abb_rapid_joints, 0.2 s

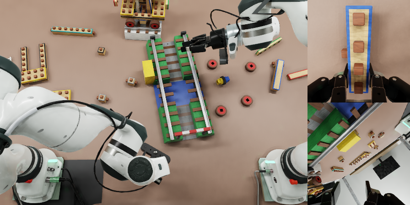R joints 9 13 17 -129 95 125 76, 467 -100 220, 0 93 -37, -81 21 54, 50. L joints -58 20 -34 -142 31 156 -89, -38 57 27, 2 -2 -100, -50 -87 0, 32. Camera -93 19 1035, 35 1 -94, 0 -100 -1
T_ROB_R: MoveAbsJ [8.6,13.1,17.1,-129.0,94.6,124.9,76.1], vmax, fine, tool0;
T_ROB_R: g_MoveTo 49.7;
T_ROB_L: MoveAbsJ [-57.6,19.6,-33.8,-141.9,31.4,155.6,-88.9], vmax, fine, tool0;
T_ROB_L: g_MoveTo 32.4;

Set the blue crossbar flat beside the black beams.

T_ROB_R: g_MoveTo 49.8;
T_ROB_L: MoveAbsJ [-57.8,21.0,-33.4,-141.5,31.7,156.1,-89.1], vmax, fine, tool0;
T_ROB_L: g_MoveTo 0.0;
